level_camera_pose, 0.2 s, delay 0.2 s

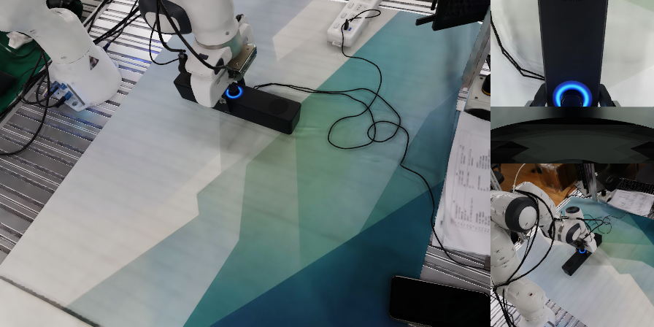R -150 722 632, -1 100 0, -47 0 -88, 59. Camera 779, -15 84 52, 99 17 0
R462681408499600500453500412059

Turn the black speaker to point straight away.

R464683407499600500455499411018
